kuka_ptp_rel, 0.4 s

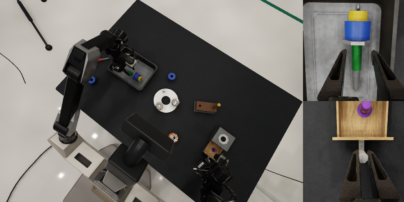R joints 0 74 -18 -24 -3 2, 277 -324 42, 51 -1 -86, -2 -100 0, 13. L joints 5 112 -107 57 -37 93, 419 275 70, 2 -53 -85, -100 -3 -1, 33. Camera 208 -21 855, 18 13 -98, 59 -80 0

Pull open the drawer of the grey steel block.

R: PTP_REL {A1 -0.14, A2 0.03, A3 0.88, A4 -1.41, A5 0.35, A6 -0.37}
R: GRIP(33.1)
L: GRIP(33.6)
